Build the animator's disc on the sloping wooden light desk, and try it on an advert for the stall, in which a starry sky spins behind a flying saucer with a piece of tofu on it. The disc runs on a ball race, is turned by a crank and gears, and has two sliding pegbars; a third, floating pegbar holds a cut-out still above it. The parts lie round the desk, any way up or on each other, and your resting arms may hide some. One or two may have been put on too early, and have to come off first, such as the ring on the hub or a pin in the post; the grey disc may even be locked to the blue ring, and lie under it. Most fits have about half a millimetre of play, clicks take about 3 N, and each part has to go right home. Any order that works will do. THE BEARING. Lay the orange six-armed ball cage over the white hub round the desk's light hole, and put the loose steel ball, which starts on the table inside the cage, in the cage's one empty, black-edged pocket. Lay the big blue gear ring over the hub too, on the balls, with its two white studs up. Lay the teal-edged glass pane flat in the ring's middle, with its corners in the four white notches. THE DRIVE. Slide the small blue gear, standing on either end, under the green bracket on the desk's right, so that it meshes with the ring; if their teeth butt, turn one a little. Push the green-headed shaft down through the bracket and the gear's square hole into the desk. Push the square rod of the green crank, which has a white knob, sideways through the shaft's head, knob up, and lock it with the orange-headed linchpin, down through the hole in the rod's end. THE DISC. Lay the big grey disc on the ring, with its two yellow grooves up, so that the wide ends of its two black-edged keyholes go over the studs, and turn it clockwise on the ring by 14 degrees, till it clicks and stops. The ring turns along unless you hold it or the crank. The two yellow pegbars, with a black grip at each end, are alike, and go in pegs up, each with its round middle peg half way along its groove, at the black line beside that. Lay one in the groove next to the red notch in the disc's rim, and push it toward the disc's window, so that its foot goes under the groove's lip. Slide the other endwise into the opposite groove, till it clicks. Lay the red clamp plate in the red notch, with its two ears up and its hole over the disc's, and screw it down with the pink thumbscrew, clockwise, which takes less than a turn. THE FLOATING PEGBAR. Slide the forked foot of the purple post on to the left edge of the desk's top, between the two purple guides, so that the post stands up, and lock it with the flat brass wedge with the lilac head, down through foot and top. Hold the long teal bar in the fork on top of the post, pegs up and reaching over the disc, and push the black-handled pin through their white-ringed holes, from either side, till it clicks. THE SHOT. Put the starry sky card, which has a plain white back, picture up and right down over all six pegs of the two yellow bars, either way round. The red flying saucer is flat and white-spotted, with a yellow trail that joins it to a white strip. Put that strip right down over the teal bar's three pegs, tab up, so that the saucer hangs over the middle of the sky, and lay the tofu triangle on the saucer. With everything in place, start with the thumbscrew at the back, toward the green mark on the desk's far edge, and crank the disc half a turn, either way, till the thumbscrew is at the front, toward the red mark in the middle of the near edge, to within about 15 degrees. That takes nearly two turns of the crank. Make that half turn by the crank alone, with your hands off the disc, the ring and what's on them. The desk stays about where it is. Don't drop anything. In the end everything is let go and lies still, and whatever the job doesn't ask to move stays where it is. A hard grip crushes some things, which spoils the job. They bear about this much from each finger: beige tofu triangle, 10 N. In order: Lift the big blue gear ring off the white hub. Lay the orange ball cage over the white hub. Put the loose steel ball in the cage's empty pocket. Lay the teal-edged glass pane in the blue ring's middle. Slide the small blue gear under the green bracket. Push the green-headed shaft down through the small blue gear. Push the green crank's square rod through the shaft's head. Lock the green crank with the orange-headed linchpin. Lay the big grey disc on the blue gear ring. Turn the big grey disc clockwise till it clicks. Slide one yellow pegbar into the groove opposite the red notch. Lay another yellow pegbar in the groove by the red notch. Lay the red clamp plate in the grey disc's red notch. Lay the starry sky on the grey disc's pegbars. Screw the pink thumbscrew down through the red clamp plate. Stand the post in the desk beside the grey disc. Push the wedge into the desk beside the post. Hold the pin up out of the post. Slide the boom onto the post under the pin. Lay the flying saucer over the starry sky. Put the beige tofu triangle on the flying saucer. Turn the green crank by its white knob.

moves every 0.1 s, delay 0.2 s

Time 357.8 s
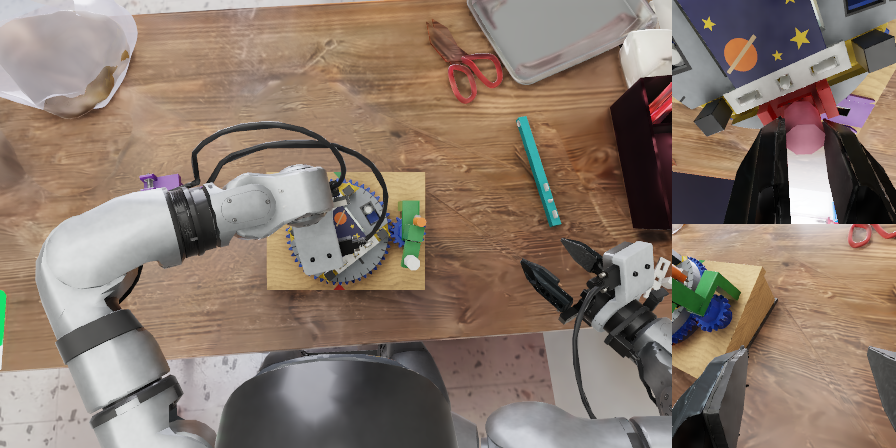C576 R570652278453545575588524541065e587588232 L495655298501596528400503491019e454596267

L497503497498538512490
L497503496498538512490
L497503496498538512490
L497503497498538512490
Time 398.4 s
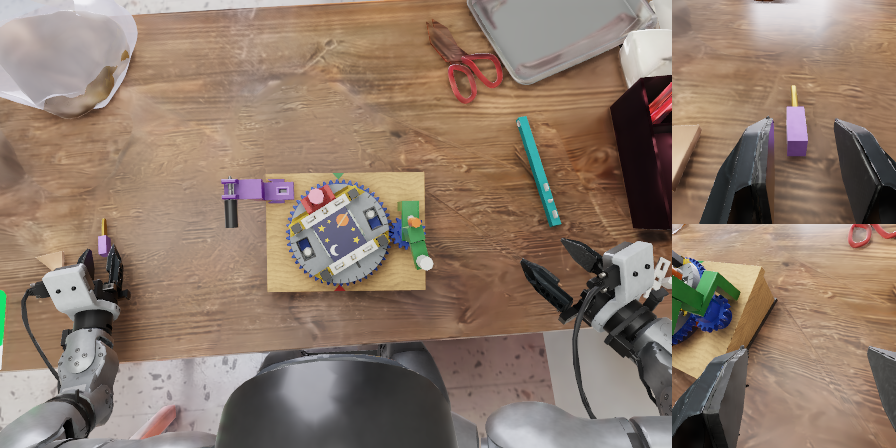C576 R570652278453545575588524541065e587588232 L414678286482534592598500519033e430624222

L496505505
L496504504
L496504504
L497504504
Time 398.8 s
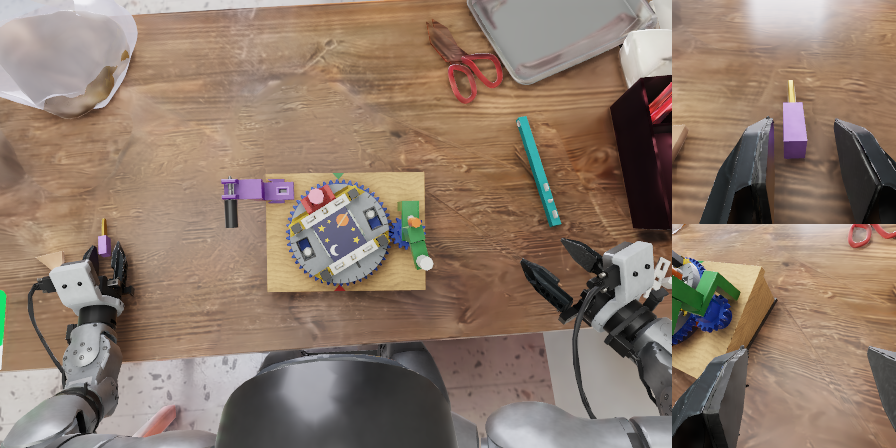C576 R570652278453545575588524541065e587588232 L414681287483535592598501518033e431627223

L497504504
L497504504e505509498
L497503503e504507498
L498500503
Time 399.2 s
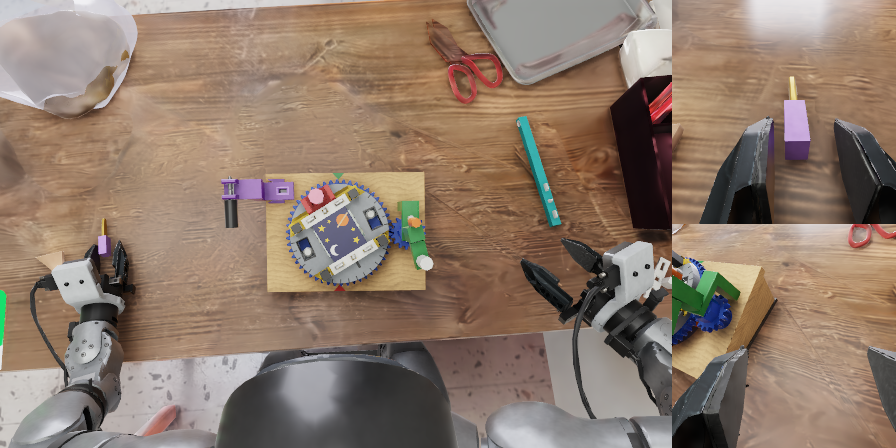C576 R570652278453545575588524541065e587588232 L413682288482535592598500519033e432629224

L499499503
L500499502
L500499502501500500467
L500499502501500500467
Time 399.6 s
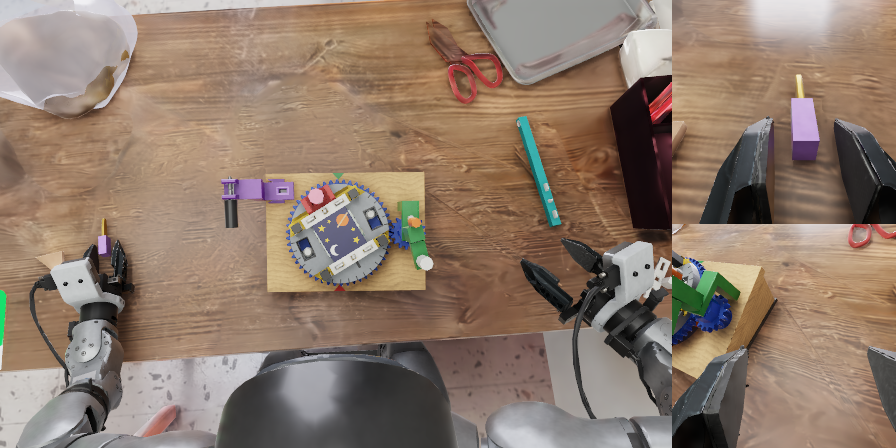C576 R570652278453545575588524541065e587588232 L412683288481535592598500520033e433630223

L500499502501499500482
L501499501501499500489
L501500501500500500489
L501500501500500500489
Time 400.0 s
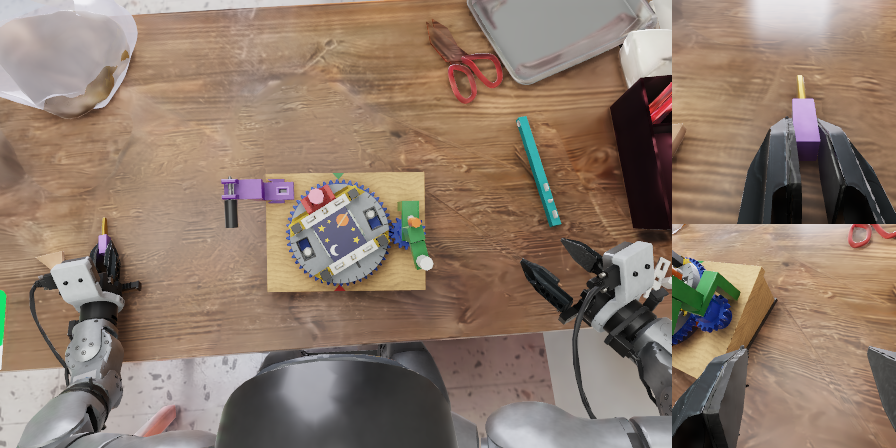C576 R570652278453545575588524541065e587588232 L412683288481534592598501520012e433630223

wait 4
L500487499
L500473499
L509460500498505495490
L519455501497510490490
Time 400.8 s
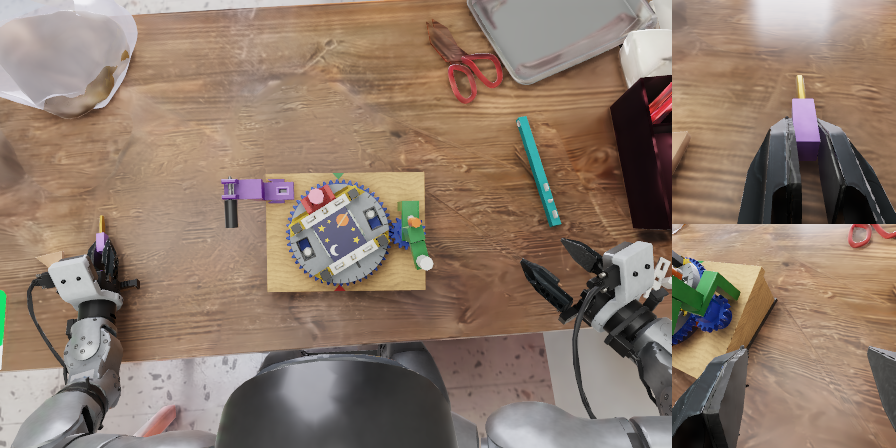C576 R570652278453545575588524541065e587588232 L411678288480534592598502520012e430624223

L526461502495514487490
L530468503495516485490
L529475503494518486490
L527477503494518487490
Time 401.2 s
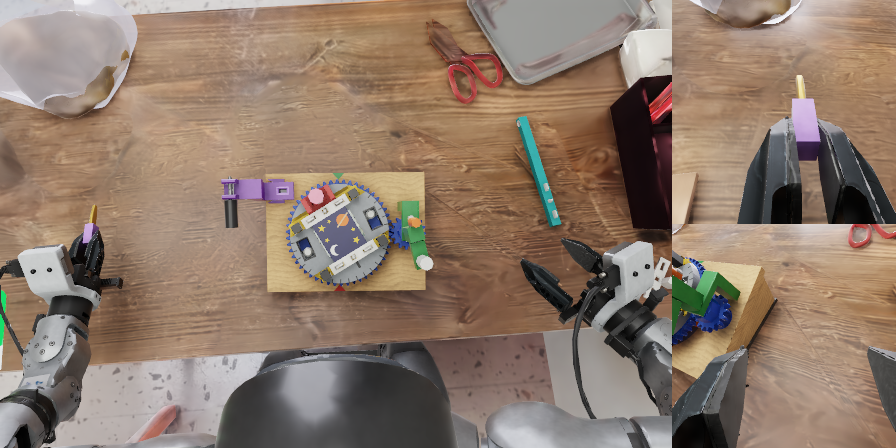C576 R570652278453545575588524541065e587588232 L419663289500540592600492504012e426608222

L526478503494519489490
L525478503495520491490
L524479503495521493490
L523480503495521495490
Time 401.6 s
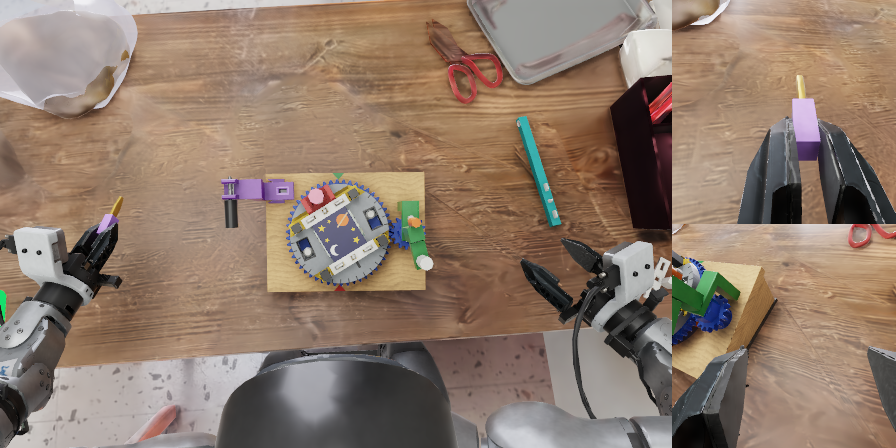C576 R570652278453545575588524541065e587588232 L429656290528545585596478480012e426599223

L522481503495521498490
L522482502495522500490
L522483501496523502490
L521483502496523503490
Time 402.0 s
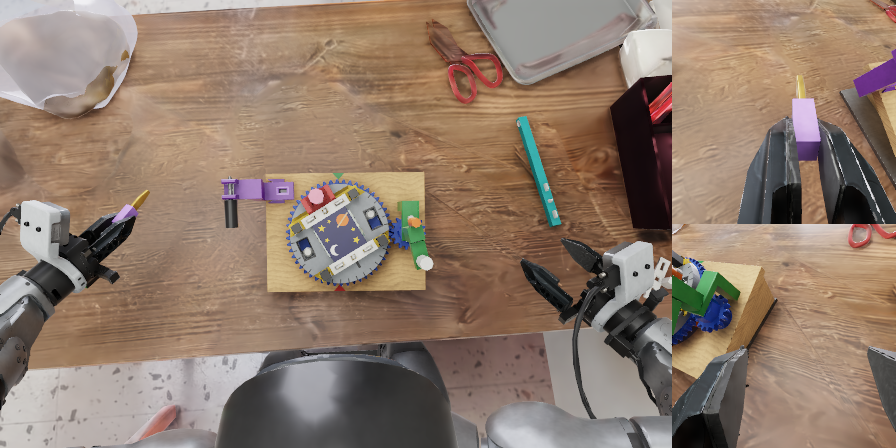C576 R570652278453545575588524541065e587588232 L438649291551548571586471457012e426596225

L521484502497522504490
L520485502497522506490
L519485502497521508490
L519486502498521509490e500516512
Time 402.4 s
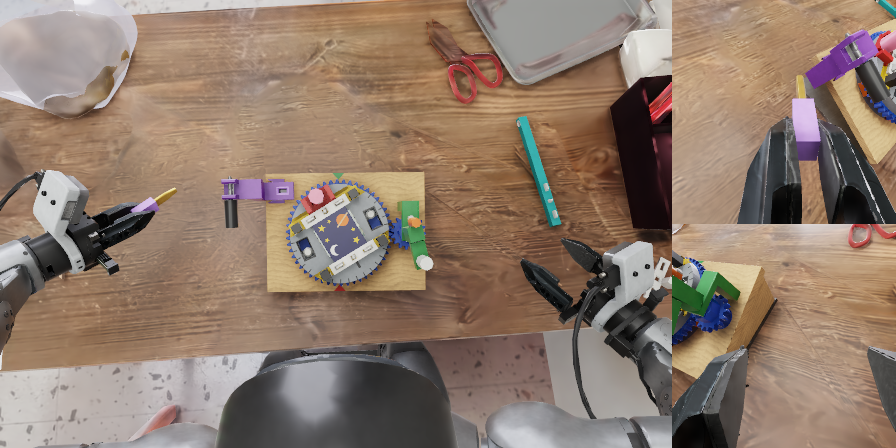C576 R570652278453545575588524541065e587588232 L446644291567553552571472436012e426598227

L518487501498520511490e501515514
L517484504500519512490
L517483505501518514490
L519488502500518514490
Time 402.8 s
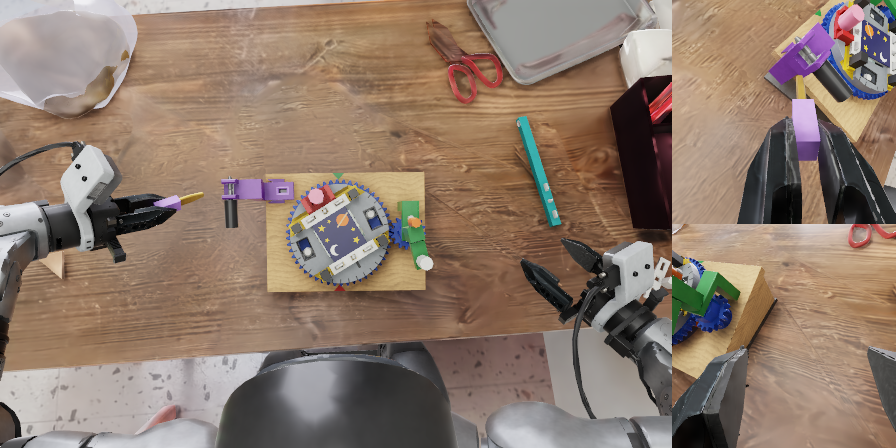C576 R570652278453545575588524541065e587588232 L454640292572562532555477420012e426602232

L518492500499517516490
L518493500499516516490
L518494500500515518490
L518494501501514518490
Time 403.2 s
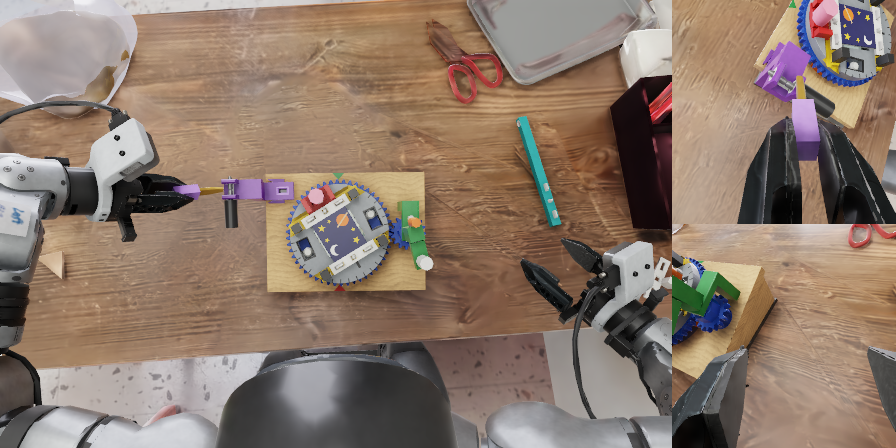C576 R570652278453545575588524541065e587588232 L461636293565574516539486409012e428603240

L518495502502513519490
L518495502503512520490
L518496502504510521490
L517496503505509521490
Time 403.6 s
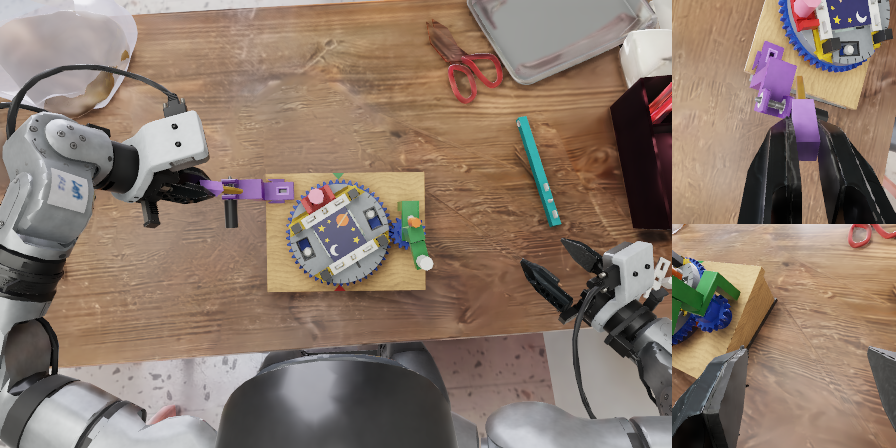C576 R570652278453545575588524541065e587588232 L468634294549587507524494403012e433601249

L517498503506507521490e518480520
L516498504507506522490e521477519
L516503503506505522490
L517506503506504522490
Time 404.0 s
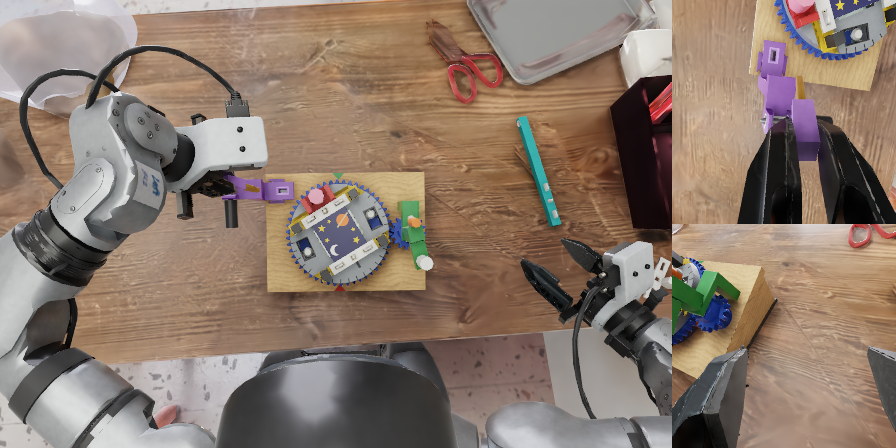C576 R570652278453545575588524541065e587588232 L474633296525596510513507401012e439596256

L514506507509502522490
L514506508511500521490
L512512508511499519490
L510516509511498517490e535498515
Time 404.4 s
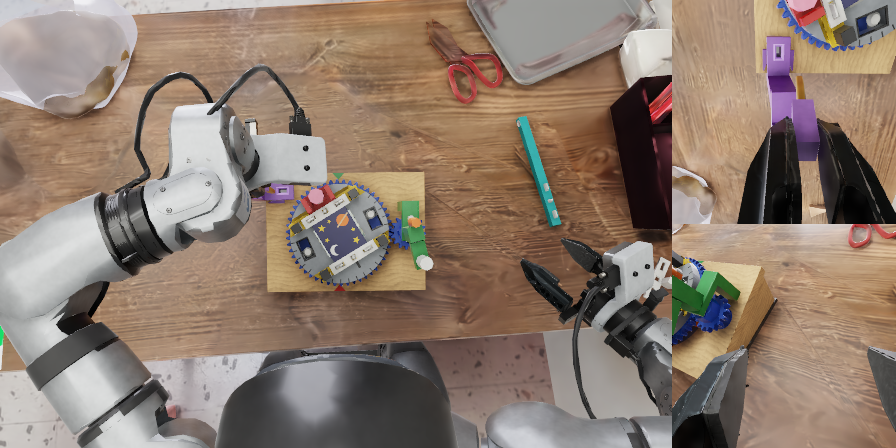C576 R570652278453545575588524541065e587588232 L481637296499599515504515401012e450591264

L505519510509498512490e524505510
L501520507505498506490
L499518507504498503490
L501513507504500501490
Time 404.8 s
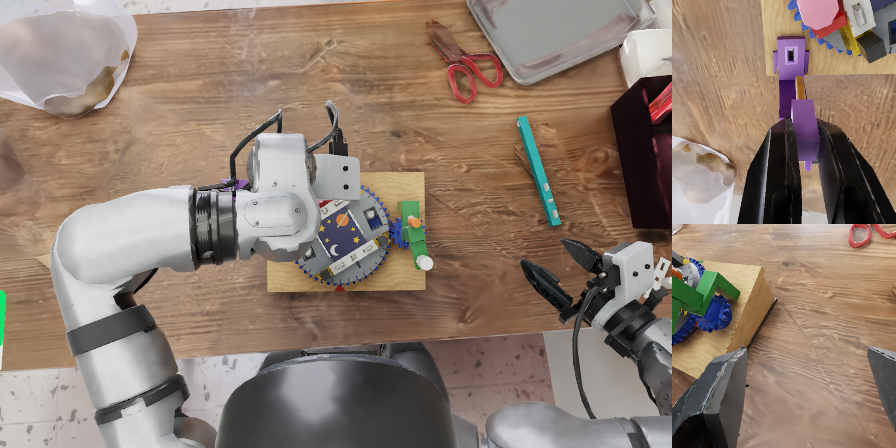C576 R570652278453545575588524541065e587588232 L483645297482596522501523403012e459593268

L502507508505500501490
L502502507504500500490
L503500507503500500490
L503501507
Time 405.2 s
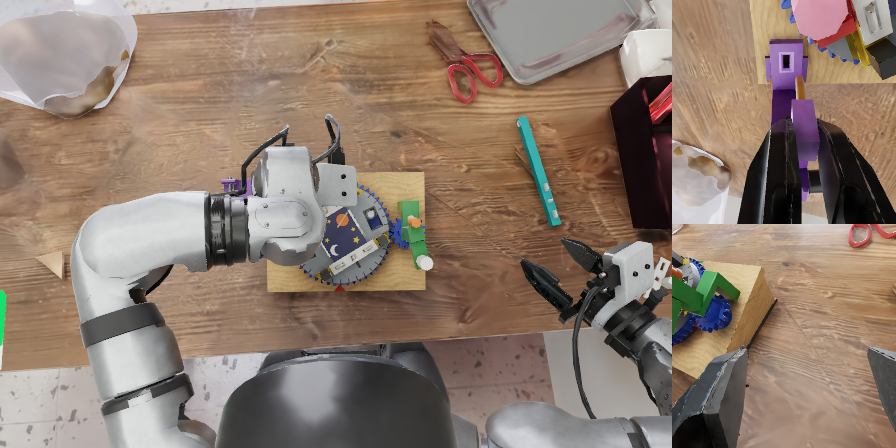C576 R570652278453545575588524541065e587588232 L483650298480595523501524403012e460598269

L503502507503501499490
L504501506503501499490
L504500506503501499490
L504499507503501499490
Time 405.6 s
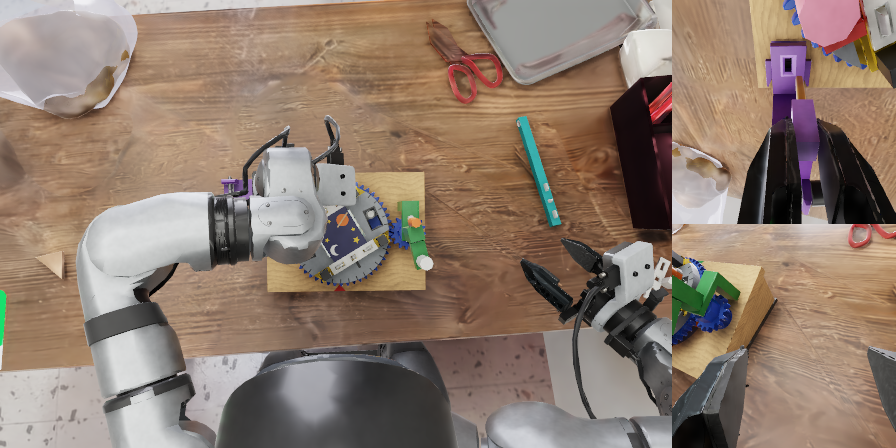C576 R570652278453545575588524541065e587588232 L482653299479595523502523403012e460599269

L504500506503501499490
L504498506503501499490
L505496505503501499490
L505495505503501499490
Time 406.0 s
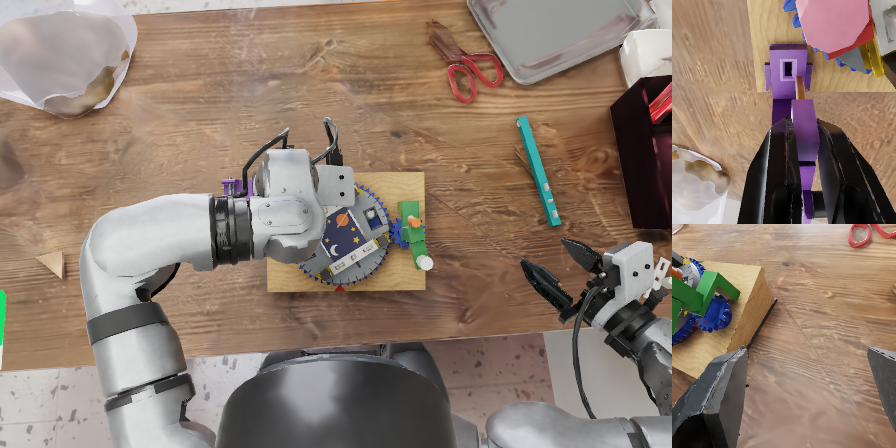C576 R570652278453545575588524541065e587588232 L482655299479595523502524403012e460601270

L505495505503501499490
L504495505
L504495505
L504495504
L503496503
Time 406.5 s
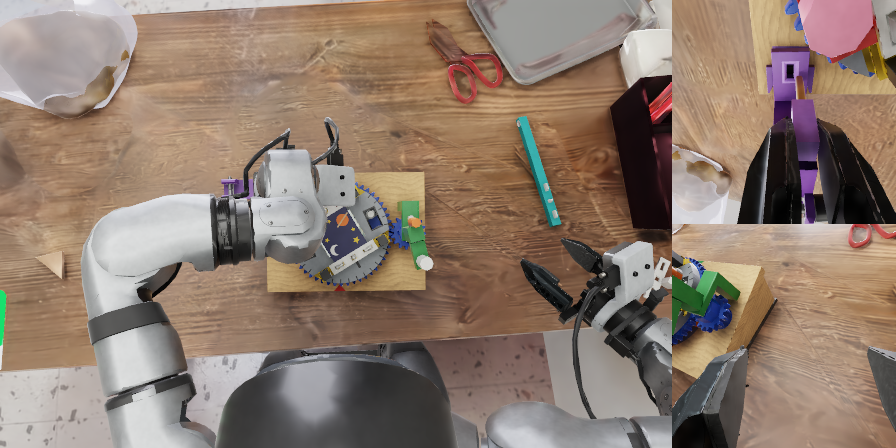C576 R570652278453545575588524541065e587588232 L482654300480595524501525403012e460601270

L502497502
hold
hold
hold
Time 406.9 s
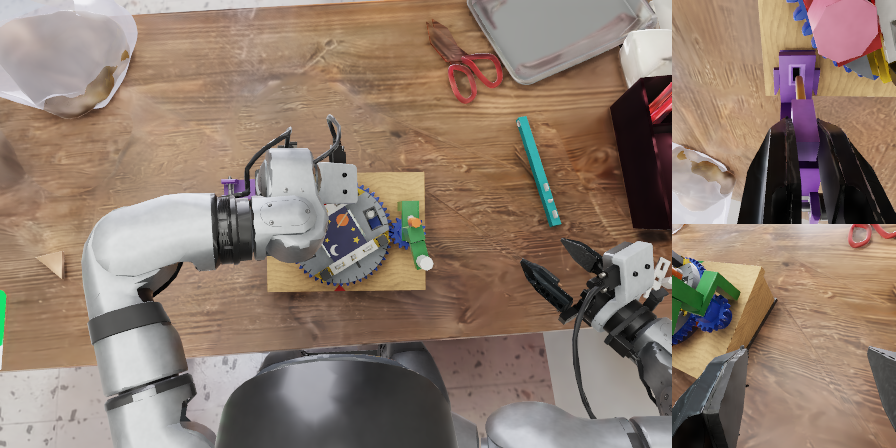C576 R570652278453545575588524541065e587588232 L483653300480595525501526403012e460601270

hold
L500502500
L499504501500499501490
L499506501
L499506500
L498505500
L498503500
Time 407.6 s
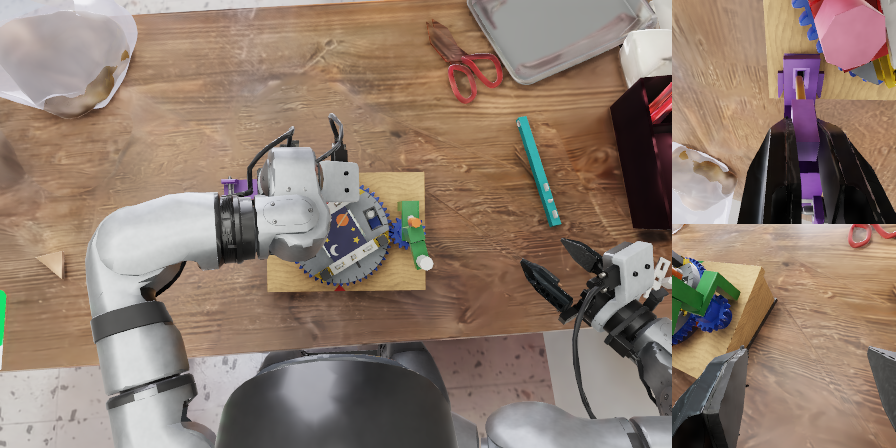C576 R570652278453545575588524541065e587588232 L483654301480594526502527404012e461601270

L498503499
L498503498
L498503498
L499502499
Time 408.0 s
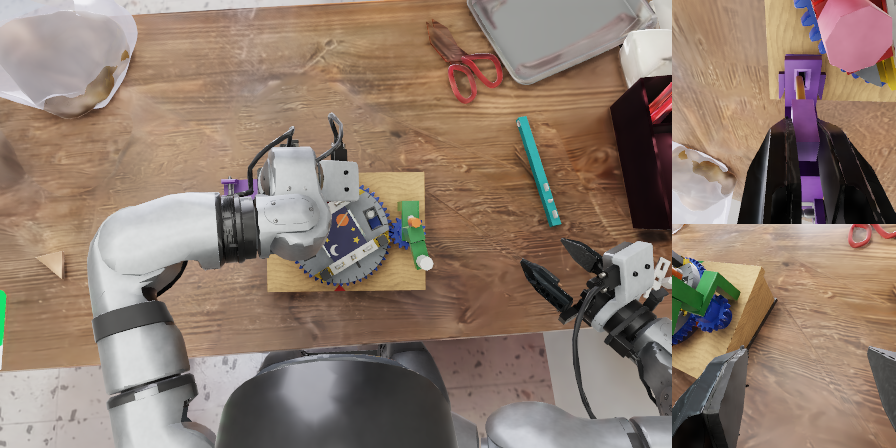C576 R570652278453545575588524541065e587588232 L483654301480594526502527404012e461601270

hold
hold
hold
L499500499500499500490
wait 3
